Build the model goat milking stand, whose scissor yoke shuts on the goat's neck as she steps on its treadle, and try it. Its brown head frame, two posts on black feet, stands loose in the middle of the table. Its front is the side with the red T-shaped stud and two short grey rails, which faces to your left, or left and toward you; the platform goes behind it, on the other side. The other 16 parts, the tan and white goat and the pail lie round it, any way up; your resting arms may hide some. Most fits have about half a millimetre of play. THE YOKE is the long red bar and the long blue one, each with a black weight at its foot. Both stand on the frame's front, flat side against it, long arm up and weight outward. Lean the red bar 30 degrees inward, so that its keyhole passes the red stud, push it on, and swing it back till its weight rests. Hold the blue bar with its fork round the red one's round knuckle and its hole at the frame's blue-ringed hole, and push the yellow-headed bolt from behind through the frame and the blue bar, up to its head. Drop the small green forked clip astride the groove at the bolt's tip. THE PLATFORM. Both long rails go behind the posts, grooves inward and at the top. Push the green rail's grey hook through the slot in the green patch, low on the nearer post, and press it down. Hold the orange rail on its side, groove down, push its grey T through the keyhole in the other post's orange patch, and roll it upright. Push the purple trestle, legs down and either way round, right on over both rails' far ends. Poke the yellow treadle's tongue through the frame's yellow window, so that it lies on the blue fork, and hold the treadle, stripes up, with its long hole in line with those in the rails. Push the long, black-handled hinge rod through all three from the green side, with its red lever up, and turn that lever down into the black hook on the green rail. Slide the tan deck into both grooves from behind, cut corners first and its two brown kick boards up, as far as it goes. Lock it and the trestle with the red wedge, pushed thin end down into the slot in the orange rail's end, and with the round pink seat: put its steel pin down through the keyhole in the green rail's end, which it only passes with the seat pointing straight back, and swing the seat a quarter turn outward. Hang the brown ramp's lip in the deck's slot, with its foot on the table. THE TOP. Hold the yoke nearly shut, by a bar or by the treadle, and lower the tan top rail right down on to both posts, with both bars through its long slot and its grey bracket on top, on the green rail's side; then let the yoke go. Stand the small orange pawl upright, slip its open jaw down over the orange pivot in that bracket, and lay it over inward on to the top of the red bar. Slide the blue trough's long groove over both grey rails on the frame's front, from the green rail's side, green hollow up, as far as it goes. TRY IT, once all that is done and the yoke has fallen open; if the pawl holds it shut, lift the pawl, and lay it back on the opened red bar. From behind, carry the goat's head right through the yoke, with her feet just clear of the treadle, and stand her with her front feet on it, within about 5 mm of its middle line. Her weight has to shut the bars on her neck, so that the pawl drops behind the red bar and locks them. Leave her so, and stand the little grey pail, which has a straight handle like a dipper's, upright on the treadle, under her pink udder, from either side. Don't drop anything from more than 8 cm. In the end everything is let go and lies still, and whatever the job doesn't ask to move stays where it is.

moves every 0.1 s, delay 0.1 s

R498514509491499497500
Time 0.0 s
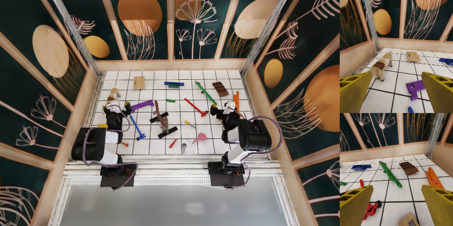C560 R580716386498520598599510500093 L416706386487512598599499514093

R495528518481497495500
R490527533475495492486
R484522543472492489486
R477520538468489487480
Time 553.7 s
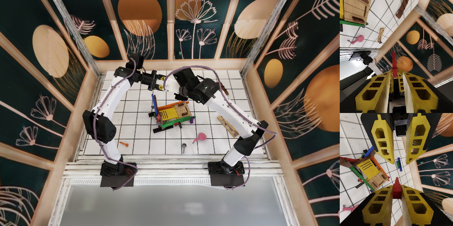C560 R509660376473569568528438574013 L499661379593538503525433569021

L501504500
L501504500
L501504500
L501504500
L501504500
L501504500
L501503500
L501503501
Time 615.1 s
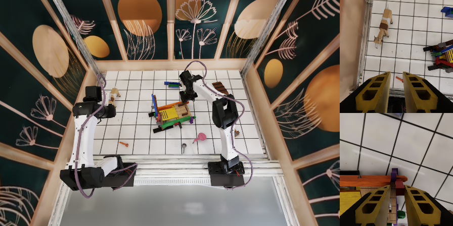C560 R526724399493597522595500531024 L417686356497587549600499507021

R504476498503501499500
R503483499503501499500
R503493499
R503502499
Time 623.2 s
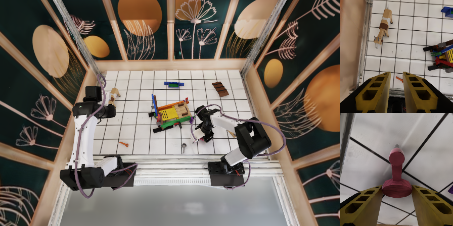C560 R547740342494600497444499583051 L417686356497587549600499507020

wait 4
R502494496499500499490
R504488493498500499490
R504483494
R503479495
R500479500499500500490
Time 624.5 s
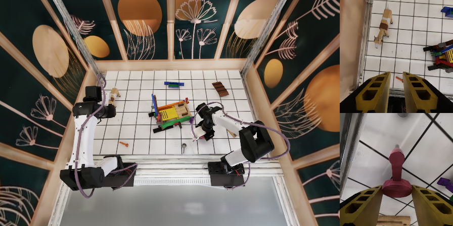C560 R547734342493600498444498583051 L417686356497587549600499507020

R502494498
R501494498
R501494499
R501495499
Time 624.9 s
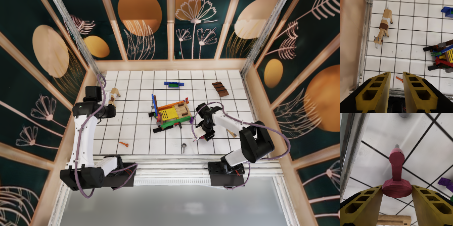C560 R547734342493600497444498583051 L417686356497587549600499507020

R501496499
R501498499
hold
hold
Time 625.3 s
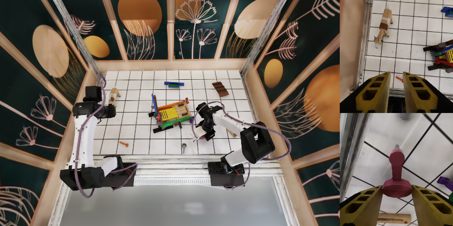C560 R547732341494600497444499583051 L417686356497587549600499507020

hold
hold
R506487500497502495490
R512473498495504491490
R513457518498508486490
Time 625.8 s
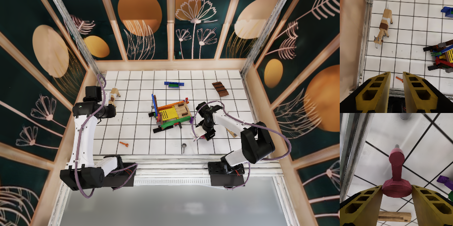C560 R548730342495600497445500584051 L417686356497587549600499507020

R516451533500512481490
R515458554504516478490
R516469566507519477490
R515494568507518479490
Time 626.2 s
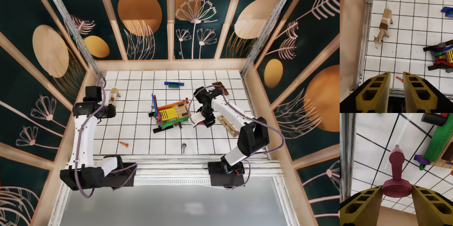C560 R548711358507600505455498589051 L417686356497587549600499507020

R512511568508517482490
R511528542503511487490
R509535520498506492490
R506527507498502496490
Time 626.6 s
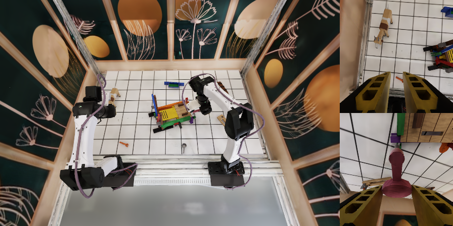C560 R550711376522597509468498595051 L417686356497587549600499507020

R504521506
R503519506
R503518506
R503518506
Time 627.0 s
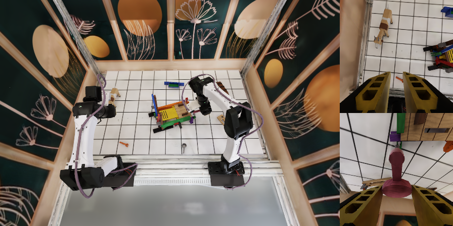C560 R550713376523597509468499595051 L417686356497587549600499507020

R503518506
R503516505
R502510503
R501503502
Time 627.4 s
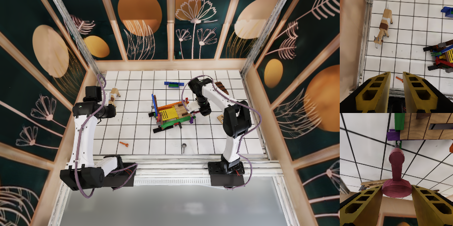C560 R551717377525597507469501595051 L417686356497587549600499507020

hold
hold
hold
hold
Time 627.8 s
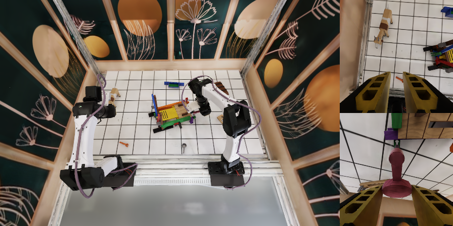C560 R551718378525597508469500595051 L417686356497587549600499507020

R499506501502500500490
R497512504503500500490
R498514502
R497511502
R497507500501500500490
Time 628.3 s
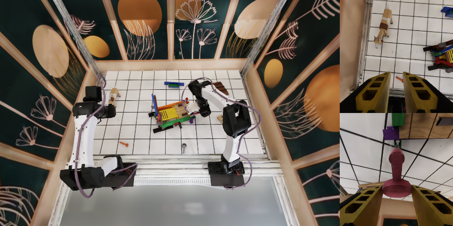C560 R552721377525596509469500595051 L417686356497587549600499507020

R497503500
R497500500
R497500500
R497500499
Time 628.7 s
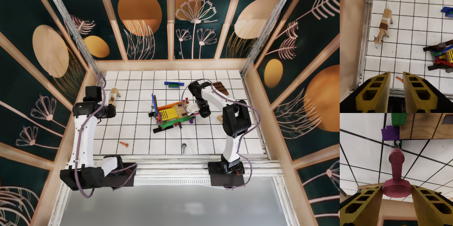C560 R552723377525596509469499595051 L417686356497587549600499507020

R497500499
R497500499
R498500499
hold
hold
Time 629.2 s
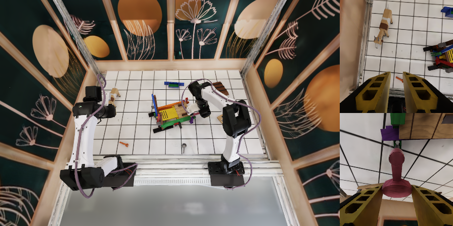C560 R552723377525596509470499595051 L417686356497587549600499507020

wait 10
R499499501
R499499501501499498490
R499499502
R498499502501498498490
R499499502
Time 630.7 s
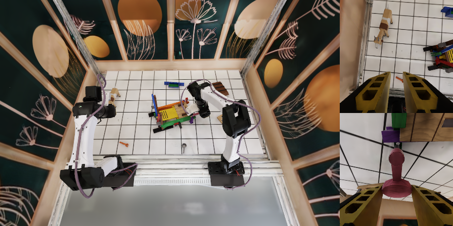C560 R551723377527596510468499595051 L417686356497587549600499507020

R498500503501498498490
R498500502
R498500502
R499500502
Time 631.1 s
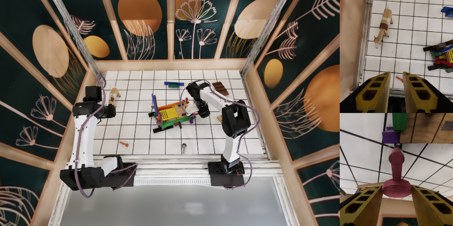C560 R551722377528595511467499594051 L417686356497587549600499507020

R500501503
R500501503
R500501502
R500501502
R500501502
R500501502
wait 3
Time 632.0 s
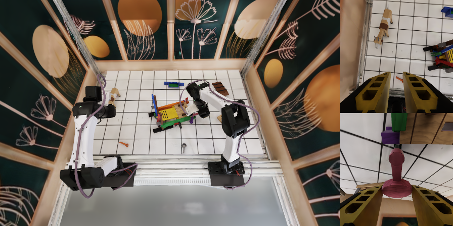C560 R550723377528595511467499594051 L417686356497587549600499507020

hold
hold
hold
hold
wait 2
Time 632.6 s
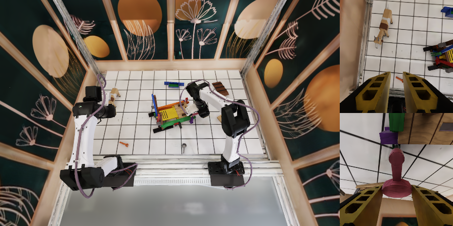C560 R550723378528595512467498594051 L417686356497587549600499507020

hold
R500500498498501501490
R500501497498502503490
R500501496497502503490
R501501496497503504490
R502501496497503503490
R502501497498502502490
R501501497498502502490
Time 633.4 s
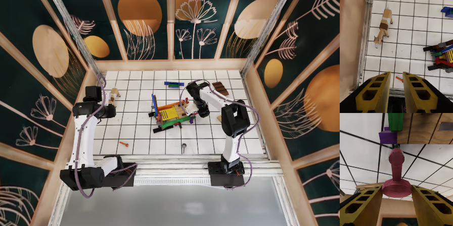C560 R550723378528595511467498594051 L417686356497587549600499507020

R501501497498502502490
R501501497498502502490
R501501496498502502490
R501500497498502502490
R501500497
R501500497
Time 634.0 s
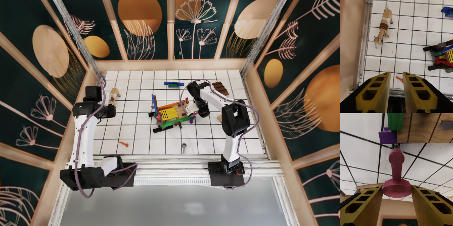C560 R551723378526596510468499595051 L417686356497587549600499507020

R500500497
R500500497
R500500497
R500499498
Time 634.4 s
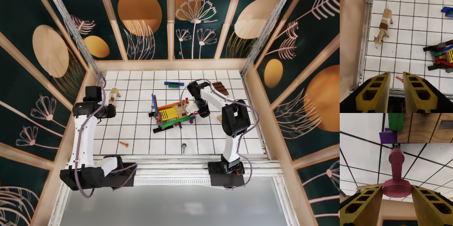C560 R551723378526596509468499595051 L417686356497587549600499507020

hold
hold
hold
hold
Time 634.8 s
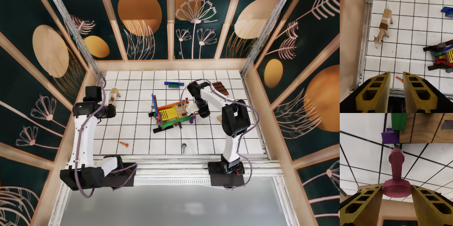C560 R551723377526596509469500595051 L417686356497587549600499507020

hold
R500499501501500499490
R500499501501499498490
R500499502
R500498502501499497490
R500499502
hold
R501502500
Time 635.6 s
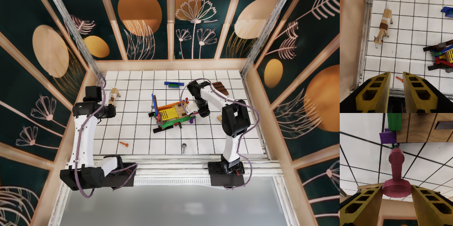C560 R550722378526596509469499595051 L417686356497587549600499507020

R501503500
R501503500
R501502500
hold
hold
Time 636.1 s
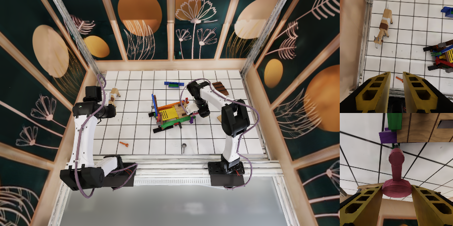C560 R551722378527596509469500595051 L417686356497587549600499507020

hold
hold
hold
hold
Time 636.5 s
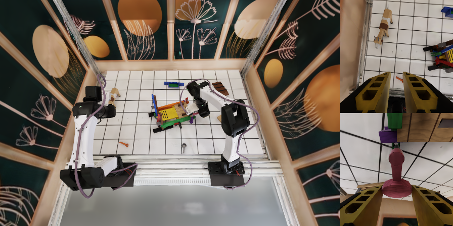C560 R551722378528596510469500595051 L417686356497587549600499507020

hold
R499501499500500502490
R498502499
R498502499499500503490
R498503498499500504490
R499503498499500503490
R500502498
R500502498
R500502498
R500502498
R500502498
R499502498
R498501499
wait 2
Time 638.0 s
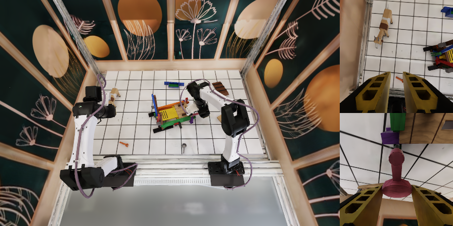C560 R551723377527596509469500595052 L417686356497587549600499507020

hold
hold
hold
R499502500
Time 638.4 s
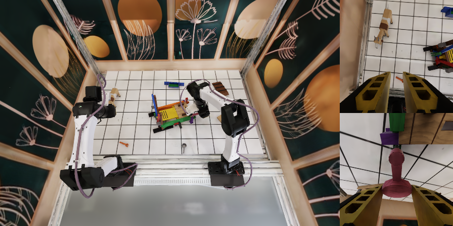C560 R551723377527596509469500595052 L417686356497587549600499507020

R500506500501500502490
R500505500
hold
R499497501
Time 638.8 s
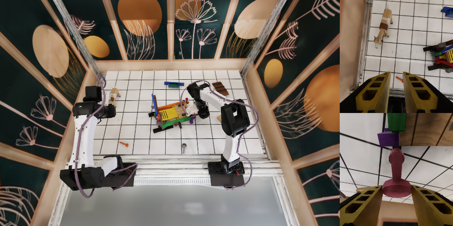C560 R551726377526596509469500595052 L417686356497587549600499507020

R499496501
R499496501
R499496501
R499496501
R499497501
R499498501
